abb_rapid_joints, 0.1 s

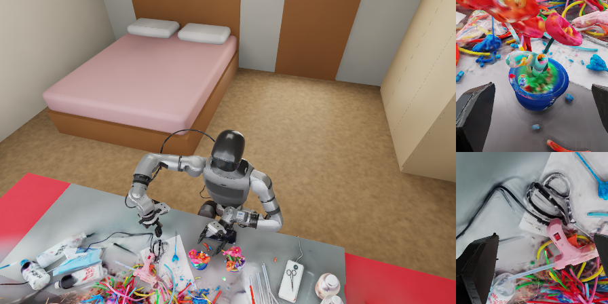R joints -94 -89 94 6 -7 -51 61, 248 -256 141, 5 -2 -100, 42 91 0, 79. L joints -33 36 -79 -32 -46 11 71, 234 -25 80, 87 -36 -34, -38 -92 0, 79. Camera 664 195 1141, -67 -20 -71, -28 96 0
T_ROB_R: MoveAbsJ [-93.6,-88.9,94.0,6.4,-7.1,-51.2,60.8], vmax, fine, tool0;
T_ROB_R: g_MoveTo 78.6;
T_ROB_L: MoveAbsJ [-32.9,36.2,-78.7,-31.5,-46.1,10.5,70.6], vmax, fine, tool0;
T_ROB_L: g_MoveTo 79.1;

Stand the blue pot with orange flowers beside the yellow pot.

T_ROB_R: g_MoveTo 79.8;
T_ROB_L: MoveAbsJ [-32.7,36.2,-79.1,-31.7,-46.0,10.9,70.8], vmax, fine, tool0;
T_ROB_L: g_MoveTo 79.8;
